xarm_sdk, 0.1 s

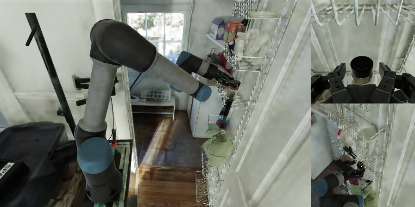R 626 305 337, 90 -22 -38, -23 -97 0, 63. Camera 196 -374 659, 5 84 -54, 100 -6 0
arm.set_servo_cartesian([625.8, 305.2, 336.9, 179.8, -67.9, -13.4])
arm.set_gripper_position(634)

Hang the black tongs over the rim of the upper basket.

arm.set_servo_cartesian([625.2, 305.3, 337.1, 179.8, -67.6, -13.4])
arm.set_gripper_position(636)
